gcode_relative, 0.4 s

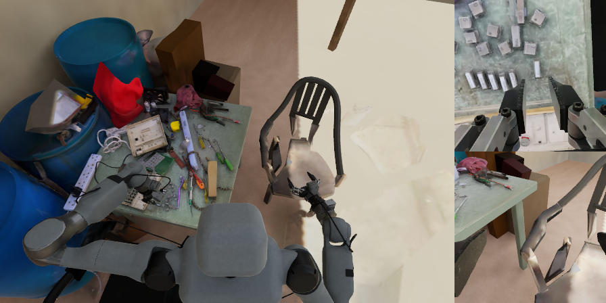R 420 -313 181, 92 30 -27, 31 -95 2, 100. L 334 383 47, 0 0 -100, -95 32 0, 22. Camera -97 -3 1207, 53 2 -85, 1 -100 -1

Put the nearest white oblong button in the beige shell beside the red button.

T2 G91 G1 X-2.1 Y-2.6 Z0.9 A0.2 B0.1 C-0.9 S22.6
